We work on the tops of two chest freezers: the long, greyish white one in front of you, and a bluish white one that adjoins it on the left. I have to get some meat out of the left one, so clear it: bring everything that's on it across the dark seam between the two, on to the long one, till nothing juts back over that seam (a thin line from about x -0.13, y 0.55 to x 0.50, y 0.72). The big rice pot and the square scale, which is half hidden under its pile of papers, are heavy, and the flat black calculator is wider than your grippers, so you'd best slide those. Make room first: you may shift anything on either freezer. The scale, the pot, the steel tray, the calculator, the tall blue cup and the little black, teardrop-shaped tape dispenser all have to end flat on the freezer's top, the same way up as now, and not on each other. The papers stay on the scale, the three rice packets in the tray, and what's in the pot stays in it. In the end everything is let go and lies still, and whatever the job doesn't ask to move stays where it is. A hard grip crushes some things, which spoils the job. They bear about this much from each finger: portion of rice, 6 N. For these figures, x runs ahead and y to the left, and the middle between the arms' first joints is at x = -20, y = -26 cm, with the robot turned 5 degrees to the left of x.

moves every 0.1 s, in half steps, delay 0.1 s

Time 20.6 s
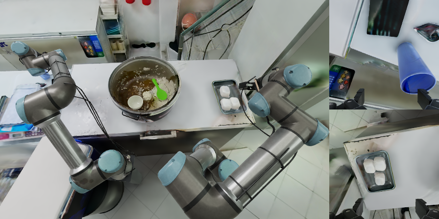C562 R610667375505588547400500509088 L270726472466580550416499445088

L431516453504486500500
L462510475502492500500
L481508487
L490506493
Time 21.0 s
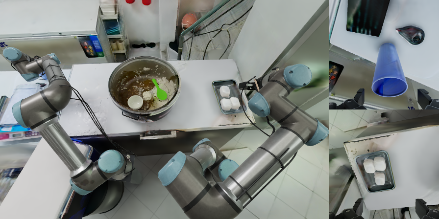C562 R610667375505588547400500509088 L262727466463579549420500440088

L496506498
L498504498
L500504500
hold
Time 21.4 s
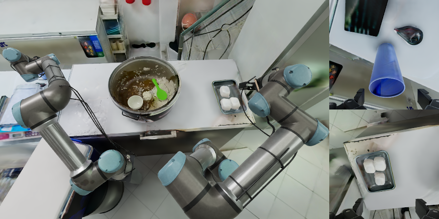C562 R610667375505588547400500509088 L261728466463579549420500440088

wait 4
L502512504
L499522508
L499532512
L501540516
L499536516
L495534518
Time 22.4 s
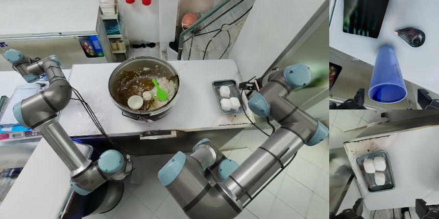C562 R610667375505588547400500509088 L261732467463579549420500440088

L490534521
L486534523
L484536525
L486528521
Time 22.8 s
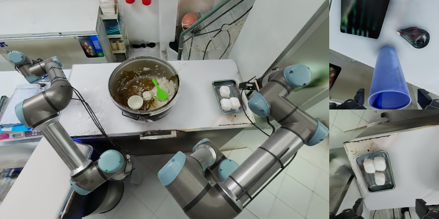C562 R610667375505588547400500509088 L260737469463579549420500440088

L486528521
L486530521
L484532523
L484534525
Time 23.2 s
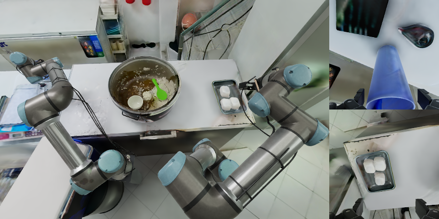C562 R610667375505588547400500509088 L258741471463579549420500440088

L486528521
L491518515500500500460
L495510510500500500460
L498504506500500500460
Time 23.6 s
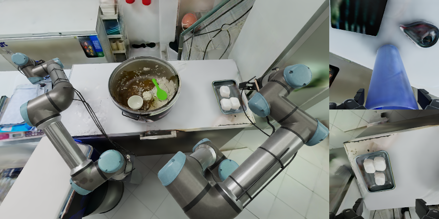C562 R610667375505588547400500509088 L257744474463579549420500440088

L498500504
L500498504500500500460
L500500502500500500460
L500500502500500500460
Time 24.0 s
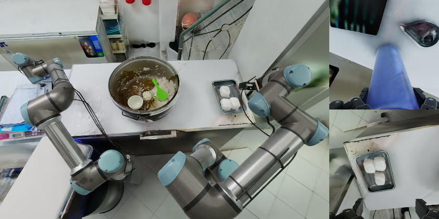C562 R610667375505588547400500509088 L256744474463579549420500440076

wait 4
L500474498
L500450498
L500424498
L500400500
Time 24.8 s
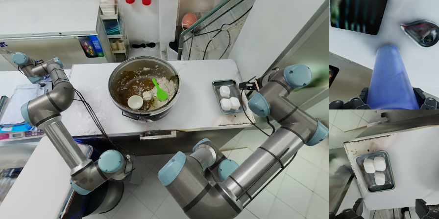C562 R610667375505588547400500509088 L257743474463579549420500440076

L500414500
L500436500
L500458500
L500474500
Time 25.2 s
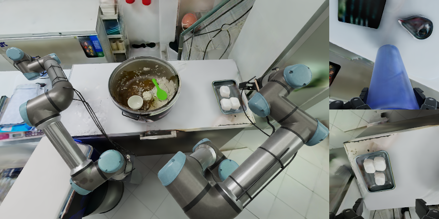C562 R610667375505588547400500509088 L257734474463579549420500440076

L500482500
L500486500
L500488500
L500492500
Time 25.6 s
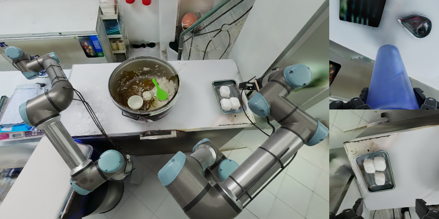C562 R610667375505588547400500509088 L257732474463579549420500440076

L500496500
hold
hold
hold
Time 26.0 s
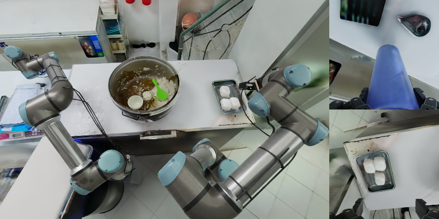C562 R610667375505588547400500509088 L257732474463579549420500440076

hold
L513506509500506500490
L554510528496520500490
L618518559492542497490
L692522586490566497490
L767528608488590497490
L728522587490578497490
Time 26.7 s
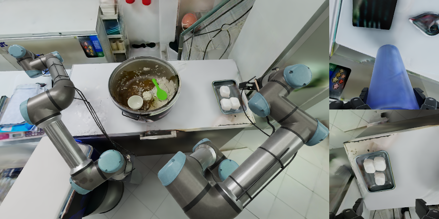C562 R610667375505588547400500509088 L276734484476581554408499461076

L774524586492592497490
L706516559494568498490
L756516559496584498490
L803514550500598498490
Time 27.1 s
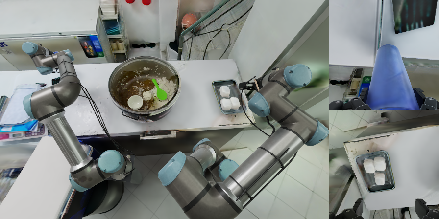C562 R610667375505588547400500509088 L306736493496583556400499494076

L752512539500580498490
L785508527504590496490
L707506515504566496490
L732502505506574496490
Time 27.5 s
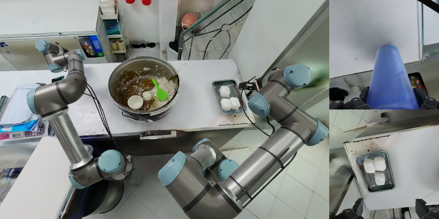C562 R610667375505588547400500509088 L335738497515582555403500526076

L737500495508574495490
L732498487510572495490
L692498484508560495490
L631498486506542496490
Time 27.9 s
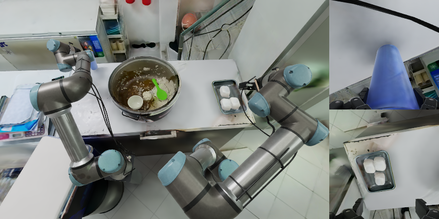C562 R610667375505588547400500509088 L362738496532580551415500553076

L579498490504524498490
L540500495502512498490
L520500497500506498490
L510500499
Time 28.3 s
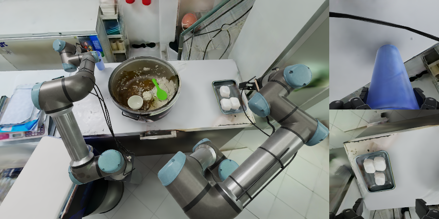C562 R610667375505588547400500509088 L371737495538579549421500561076

L504500498
hold
hold
hold
